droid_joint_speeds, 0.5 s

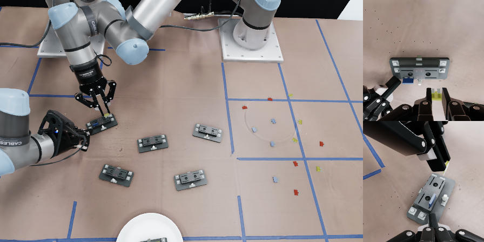R joints 80 -55 95 -87 -72 -162, 469 -239 20, -60 42 -68, 57 82 0, 0. L joints -144 -128 -89 -49 120 100, 413 -187 64, 43 24 -87, -46 89 1, 16. Camera 871 14 798, -50 6 -86, 2 100 6

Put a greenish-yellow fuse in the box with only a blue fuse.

[0.00, 0.00, 0.00, 0.00, 0.00, 0.00, 1.00, 0.01, 0.00, -0.01, 0.01, -0.01, 0.01, 1.00]
